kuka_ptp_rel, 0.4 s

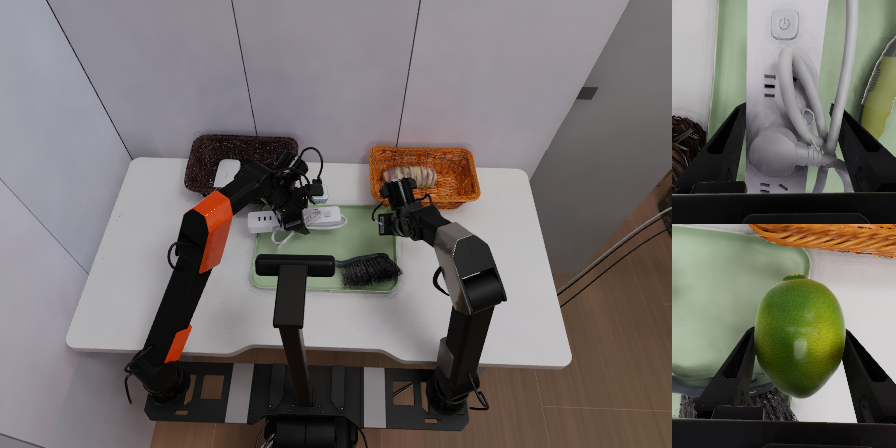R joints 23 100 -67 21 -10 13, 369 -208 101, 57 6 -82, 11 -99 1, 63. L joints -36 131 -125 59 -10 42, 379 23 87, 18 -37 -91, -97 -21 -11, 66. Camera -305 -75 1090, 56 1 -83, 3 -100 0

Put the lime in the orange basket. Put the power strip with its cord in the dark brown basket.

R: PTP_REL {A1 0.01, A2 0.09, A3 -0.06, A4 0.07, A5 0.01, A6 0.00}
R: GRIP(23.0)
L: PTP_REL {A1 -0.04, A2 -0.11, A3 0.31, A4 -0.20, A5 0.25, A6 0.10}
L: GRIP(24.7)
